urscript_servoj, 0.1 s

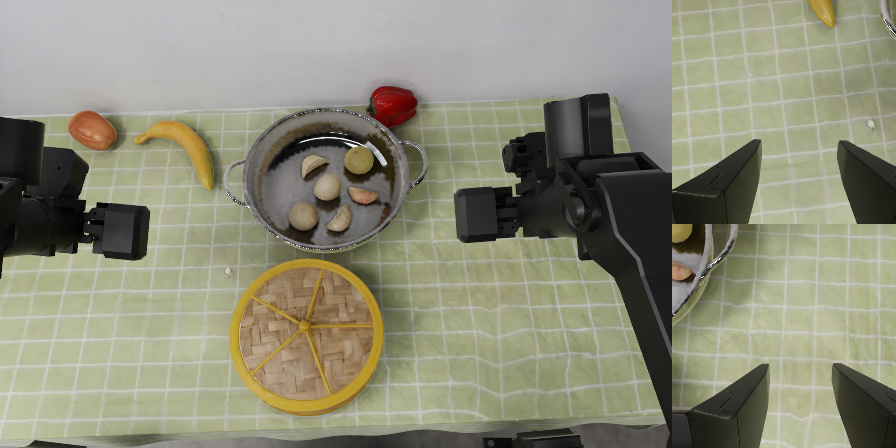R joints 4 77 75 -63 0 0, 310 -279 217, 43 2 -90, 5 -100 1, 32. L joints -8 76 74 -62 0 0, 305 255 216, 43 -6 -90, -13 -99 0, 39. Camera 26 -47 806, 42 0 -91, -2 -100 -1
servoj([0.0629, 1.3456, 1.3160, -1.0938, 0.0068, 0.0029]) # right
rq_move(162) # right
servoj([-0.1326, 1.3311, 1.2974, -1.0871, 0.0054, -0.0004]) # left
rq_move(139) # left

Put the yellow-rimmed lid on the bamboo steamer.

halt
